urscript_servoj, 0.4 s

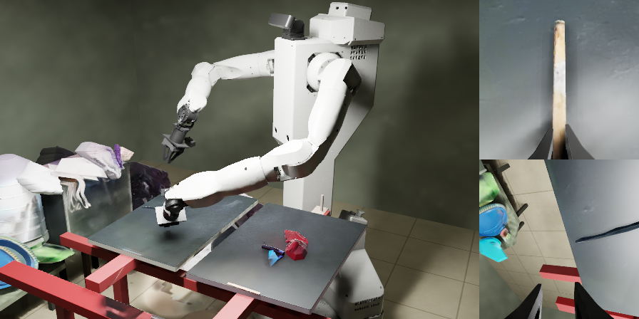R joints -77 -43 95 105 55 47 70, 603 -106 187, 41 -13 -90, -42 85 -31, 24. L joints 54 40 -73 -62 23 0 63, 662 177 38, -2 -66 -75, -100 4 0, 9. Camera 949 1773 875, -31 -89 -34, -94 33 0
servoj([-1.3376, -0.7420, 1.6574, 1.8291, 0.9518, 0.8238, 1.2187]) # right
rq_move(186) # right
servoj([0.9342, 0.7002, -1.2797, -1.0834, 0.4081, 0.0049, 1.0963]) # left
rq_move(230) # left

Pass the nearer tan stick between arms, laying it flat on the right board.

servoj([-1.3523, -0.7800, 1.6484, 1.7852, 0.9720, 0.8348, 1.2069]) # right
rq_move(184) # right
servoj([0.9222, 0.6725, -1.2785, -1.0393, 0.4144, -0.0064, 1.0866]) # left
rq_move(243) # left
